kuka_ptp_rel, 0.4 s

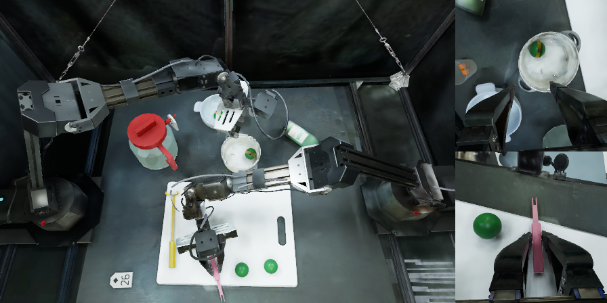R joints -1 58 -35 54 88 -118, -171 50 19, -81 -21 -55, -26 97 1, 12. L joints 24 27 -18 -9 70 46, 187 -21 125, -7 -23 -97, -94 35 -1, 46. Camera -223 11 811, 44 0 -90, -3 -100 -1

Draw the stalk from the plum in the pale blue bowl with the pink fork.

R: PTP_REL {A1 0.15, A2 -2.07, A3 0.14, A4 -0.61, A5 1.14, A6 2.08}
R: GRIP(0.0)
L: PTP_REL {A1 2.85, A2 5.20, A3 -7.96, A4 5.38, A5 9.02, A6 5.06}
L: GRIP(45.7)
